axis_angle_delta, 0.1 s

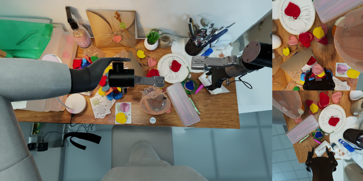R 371 -283 114, 2 14 -99, 98 -19 0, 54. L 387 82 35, 17 2 -99, -99 3 -17, 56. Camera 193 29 756, 22 0 -98, -4 -100 -1

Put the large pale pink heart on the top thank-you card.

right position: 0.0 0.0 0.0; rotation: -0.94 0.13 -0.33 0.1; gripper: 5.3
left position: -0.1 0.0 -0.2; rotation: -0.32 0.56 0.76 0.5; gripper: 5.5
